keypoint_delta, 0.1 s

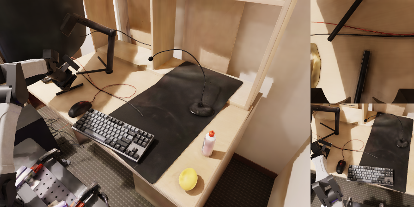R -499 583 833, 7 75 65, 74 40 -54, 39. Camera 628, -1 65 76, 100 1 0

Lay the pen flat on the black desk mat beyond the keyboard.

R501513514506502495495496503
